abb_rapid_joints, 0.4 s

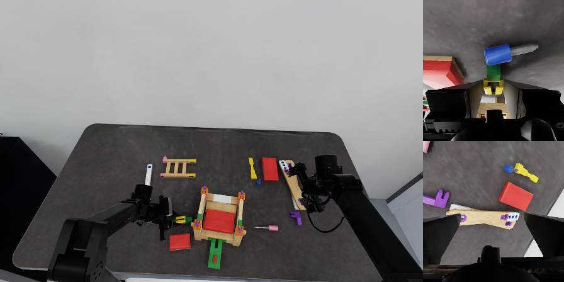R joints 3 83 71 -48 -9 68, 360 -261 169, 45 19 -87, 77 41 49, 87. L joints -3 92 41 -23 43 69, 276 171 24, 14 -69 -71, 98 20 0, 26. Camera -55 41 886, 66 1 -75, 4 -100 2
T_ROB_R: MoveAbsJ [2.5,82.6,71.0,-48.4,-9.2,68.5], vmax, fine, tool0;
T_ROB_R: g_MoveTo 86.8;
T_ROB_L: MoveAbsJ [-3.5,92.4,40.9,-22.7,43.0,68.6], vmax, fine, tool0;
T_ROB_L: g_MoveTo 25.9;

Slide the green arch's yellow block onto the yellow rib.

T_ROB_R: MoveAbsJ [9.2,83.0,73.8,-54.0,-8.8,76.4], vmax, fine, tool0;
T_ROB_R: g_MoveTo 87.3;
T_ROB_L: MoveAbsJ [-3.5,88.0,44.2,-30.3,42.8,68.6], vmax, fine, tool0;
T_ROB_L: g_MoveTo 0.0;
